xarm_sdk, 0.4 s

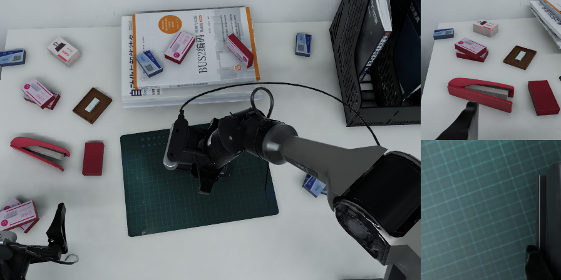R 279 1 39, 7 33 -94, 98 -22 0, 33. L 168 278 157, 95 -5 -32, -6 -100 -3, 101. Camera -3 -10 854, 38 -2 -93, -3 -100 0
right.set_servo_cartesian([278.9, 0.7, 39.1, 180.0, -19.7, 77.4])
right.set_gripper_position(282)
left.set_servo_cartesian([168.4, 277.8, 156.6, -174.7, -71.4, -8.5])
left.set_gripper_position(850)

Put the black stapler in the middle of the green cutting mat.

right.set_servo_cartesian([275.3, 5.2, 30.1, 179.5, -19.8, 78.2])
right.set_gripper_position(188)
